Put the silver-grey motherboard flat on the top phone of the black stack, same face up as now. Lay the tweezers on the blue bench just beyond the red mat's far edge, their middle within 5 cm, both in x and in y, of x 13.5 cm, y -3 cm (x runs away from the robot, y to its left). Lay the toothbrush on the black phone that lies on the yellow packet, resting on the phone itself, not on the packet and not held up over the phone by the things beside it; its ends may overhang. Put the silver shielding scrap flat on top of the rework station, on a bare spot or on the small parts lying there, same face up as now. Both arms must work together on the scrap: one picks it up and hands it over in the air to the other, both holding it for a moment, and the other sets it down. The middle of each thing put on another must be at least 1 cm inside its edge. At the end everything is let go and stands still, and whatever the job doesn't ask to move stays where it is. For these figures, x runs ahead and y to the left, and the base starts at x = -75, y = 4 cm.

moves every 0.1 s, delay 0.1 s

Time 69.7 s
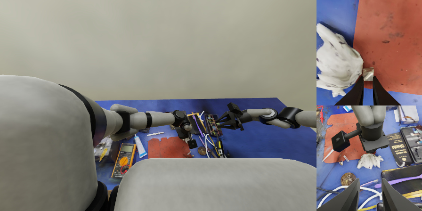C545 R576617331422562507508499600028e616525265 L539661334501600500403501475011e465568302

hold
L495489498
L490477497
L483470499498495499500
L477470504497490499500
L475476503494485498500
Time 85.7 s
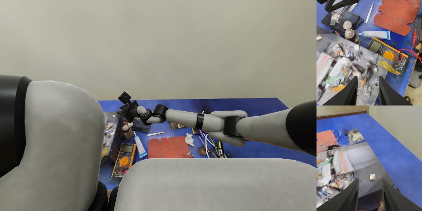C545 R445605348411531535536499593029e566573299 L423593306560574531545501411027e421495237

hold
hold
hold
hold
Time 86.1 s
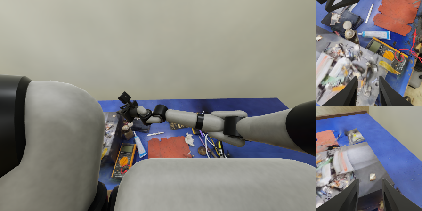C545 R445605348411531535536499593029e566573299 L423593306560574531545501411027e421495237

hold
hold
hold
hold
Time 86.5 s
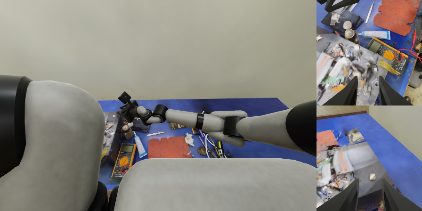C545 R445605348411531535536499593029e566573299 L423593306560574531545501411027e421495237

done
